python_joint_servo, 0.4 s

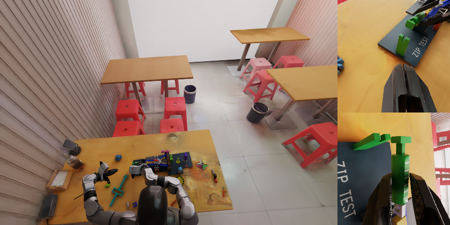R joints -75 6 57 20 -5 60 18, 353 150 94, 64 47 -61, 72 -11 69, 18. L joints -39 81 -35 45 -61 -1 -80, 306 288 131, 50 -71 -50, -78 -62 10, 0. Camera -74 -67 1085, 67 -2 -74, -6 -100 -3
right.servo_j([-1.305, 0.097, 0.997, 0.356, -0.093, 1.043, 0.306])
right.gripper.move(0.018)
left.servo_j([-0.682, 1.410, -0.620, 0.779, -1.057, -0.010, -1.391])
left.gripper.move(0.000)

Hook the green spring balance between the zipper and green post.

right.servo_j([-1.287, 0.105, 1.006, 0.380, -0.095, 1.015, 0.291])
right.gripper.move(0.003)
